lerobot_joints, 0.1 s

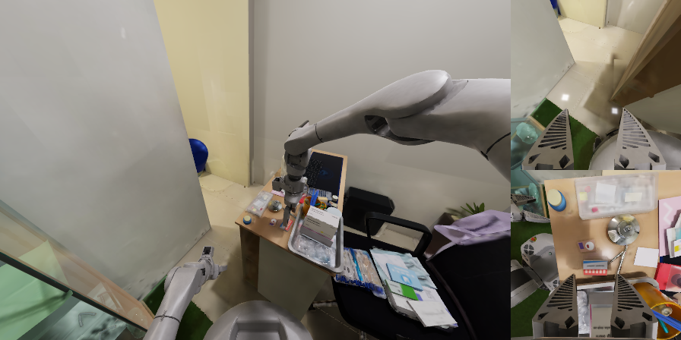R joints 60 -15 -138 -78 101 -58 18, 518 -151 67, -3 -5 -100, 83 -56 0, 92. L joints 68 1 0 -101 -1 56 1, 416 237 -217, 46 1 -89, 0 -100 -2, 119. Base. Camera 49 24 642, 84 0 -54, 0 -100 1
{"right_j1.pos": 59.6, "right_j2.pos": -14.7, "right_j3.pos": -138.0, "right_j4.pos": -77.6, "right_j5.pos": 101.3, "right_j6.pos": -57.7, "right_j7.pos": 17.8, "right_grip.pos": 77, "left_j1.pos": 68.2, "left_j2.pos": 0.8, "left_j3.pos": 0.2, "left_j4.pos": -101.5, "left_j5.pos": -0.6, "left_j6.pos": 55.5, "left_j7.pos": 0.8, "left_grip.pos": 99, "forward.pos": 0.0, "left.pos": 0.0, "turn_left.pos": 0.0}

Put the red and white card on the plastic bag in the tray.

{"right_j1.pos": 58.7, "right_j2.pos": -14.1, "right_j3.pos": -138.1, "right_j4.pos": -76.4, "right_j5.pos": 101.0, "right_j6.pos": -57.7, "right_j7.pos": 18.3, "right_grip.pos": 78, "left_j1.pos": 68.2, "left_j2.pos": 0.8, "left_j3.pos": 0.2, "left_j4.pos": -101.5, "left_j5.pos": -0.6, "left_j6.pos": 55.5, "left_j7.pos": 0.8, "left_grip.pos": 99, "forward.pos": -0.1, "left.pos": -0.1, "turn_left.pos": 0.0}
